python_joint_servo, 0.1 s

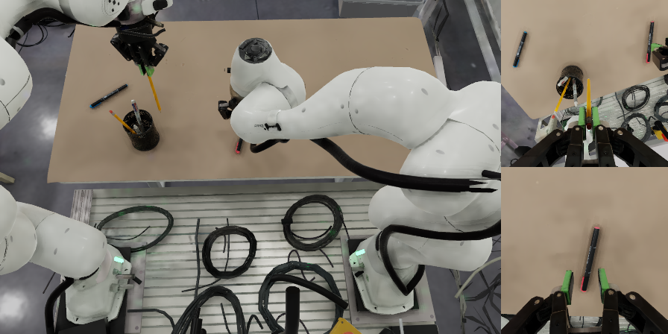R joints -31 -5 79 -134 5 141 47, 364 -14 74, 11 8 -99, -1 -100 -8, 32. L joints -21 -20 -5 -119 -3 95 -5, 384 211 282, -9 0 -100, -34 -94 3, 6. Camera -227 -4 1049, 41 -3 -91, -3 -100 1
right.servo_j([-0.541, -0.086, 1.372, -2.342, 0.082, 2.467, 0.816])
right.gripper.move(0.032)
left.servo_j([-0.367, -0.345, -0.080, -2.081, -0.060, 1.665, -0.079])
left.gripper.move(0.006)

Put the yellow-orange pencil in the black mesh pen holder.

right.servo_j([-0.613, 0.058, 1.459, -2.311, -0.147, 2.411, 1.058])
right.gripper.move(0.031)
left.servo_j([-0.366, -0.369, -0.097, -2.099, -0.013, 1.649, -0.101])
left.gripper.move(0.000)
